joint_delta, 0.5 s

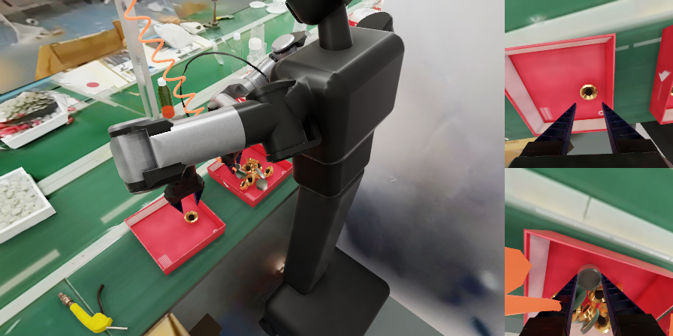R joints -80 -9 88 -69 -75 70 -29, 291 55 20, 0 0 -100, 34 -94 0, 45. L joints -54 85 -79 -120 70 58 44, 246 314 75, 0 0 -100, -18 -98 0, 52. Camera -317 657 942, 44 -51 -73, -74 -67 2

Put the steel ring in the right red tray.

R463463473425479540533488 L500500500500500500500501
